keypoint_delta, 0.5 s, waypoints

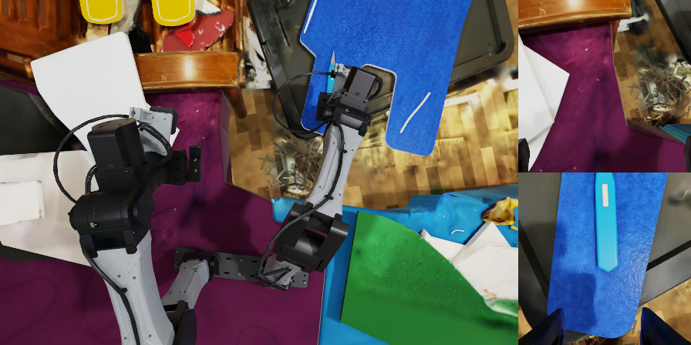R 161 817 240, 4 90 42, 99 1 -11, 49. L -200 599 90, 4 88 48, 99 1 -11, 98. Camera 916, -5 100 7, 100 5 0

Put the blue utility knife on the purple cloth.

R509527527505494513497493516
